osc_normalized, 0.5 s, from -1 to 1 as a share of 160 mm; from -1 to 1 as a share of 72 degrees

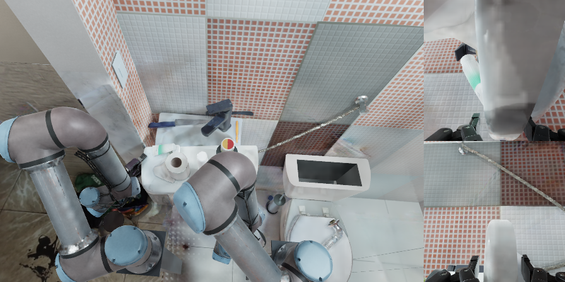R 303 -87 -9, 97 -23 7, 7 -1 -100, 57. L 401 361 2, 82 -57 7, 8 -1 -100, 58. Camera -85 19 1069, 49 3 -87, 8 -100 0

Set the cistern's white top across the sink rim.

[-0.100, 0.006, 0.001, 0.001, 0.014, 0.018, -0.31, -0.080, 0.077, 0.001, 0.002, 0.017, -0.001, -0.32]
